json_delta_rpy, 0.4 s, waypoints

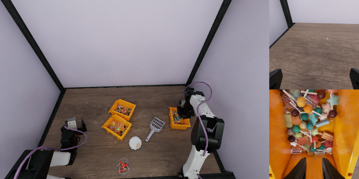R 365 -392 90, 0 1 -100, -14 -99 -1, 20. L 361 330 97, 95 20 -23, 20 -98 -5, 87. Camera -55 -30 873, 66 -5 -75, -5 -100 1

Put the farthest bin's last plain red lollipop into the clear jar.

{"right": {"position": {"x": 0.2, "y": 0.0, "z": -30.4}, "rotation": {"roll": 0.3, "pitch": 1.1, "yaw": 0.5}, "grip": 0.22}, "left": {"position": {"x": 0.0, "y": 0.2, "z": 0.0}, "rotation": {"roll": 0.0, "pitch": 0.0, "yaw": 0.2}}}
